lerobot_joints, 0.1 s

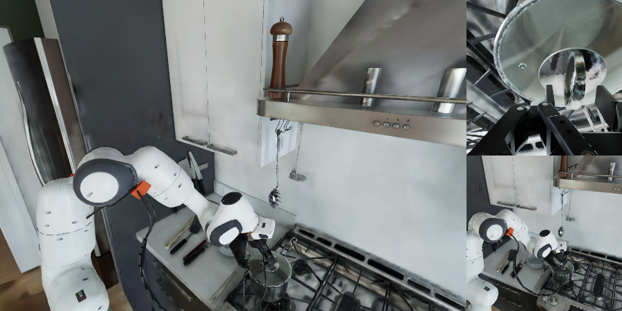R joints 6 7 -24 -136 1 171 4, 585 -200 195, 42 -20 -89, 39 92 -2, 48. Camera 23 -592 889, 64 68 -36, 73 -68 0
{"j1.pos": 5.8, "j2.pos": 7.3, "j3.pos": -23.7, "j4.pos": -136.4, "j5.pos": 1.2, "j6.pos": 171.3, "j7.pos": 4.0, "grip.pos": 54}

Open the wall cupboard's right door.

{"j1.pos": 8.2, "j2.pos": -5.1, "j3.pos": -25.2, "j4.pos": -138.1, "j5.pos": -5.7, "j6.pos": 162.7, "j7.pos": 14.0, "grip.pos": 53}
